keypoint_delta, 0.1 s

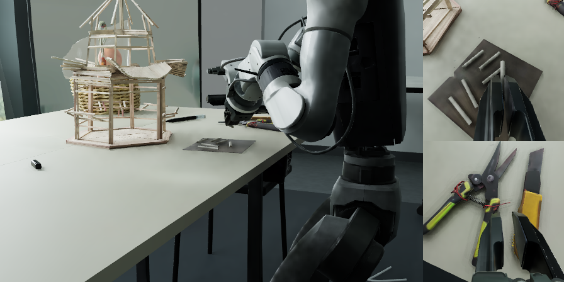R 145 137 1295, -54 84 -1, -1 0 100, 11. L 36 149 1005, -22 57 79, 96 1 26, 3. Camera 199, 0 18 98, 100 0 0

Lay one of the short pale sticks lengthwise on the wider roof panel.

R470506460494484461477484459 L459458470493499499502499501
